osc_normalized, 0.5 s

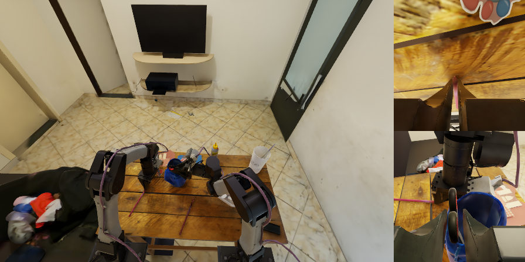R 319 55 160, 20 98 4, 98 -20 -4, 20. L 293 224 12, -16 5 -98, -31 -95 0, 6. Camera -88 -64 832, 70 2 -71, 3 -100 0

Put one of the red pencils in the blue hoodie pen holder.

[0.000, -0.003, 0.078, 0.000, 0.000, 0.000, 0.53, -0.001, -0.001, 0.166, -0.002, 0.001, -0.003, 1.00]
